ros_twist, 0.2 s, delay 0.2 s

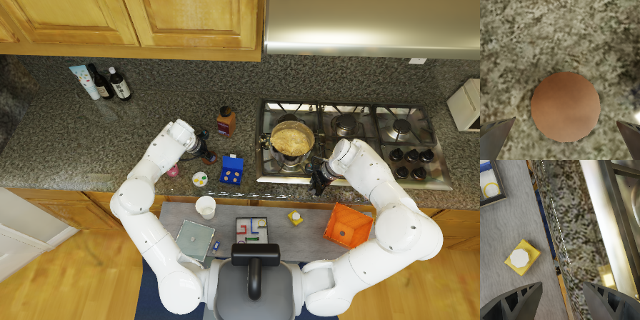R 401 -240 134, 8 25 -97, 96 -29 0, 30. L 598 213 57, 32 -21 -93, -62 -78 -4, 83. Camera -99 27 1172, 51 2 -86, 2 -100 -1

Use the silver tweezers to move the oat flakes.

right_twist: {linear: {x: 0.000, y: 0.000, z: 0.000}, angular: {x: 0.00, y: 0.00, z: 0.00}}
right_gripper: {position: 0.030}
left_twist: {linear: {x: -0.039, y: 0.048, z: 0.088}, angular: {x: 0.34, y: -0.01, z: -0.63}}
left_gripper: {position: 0.084}
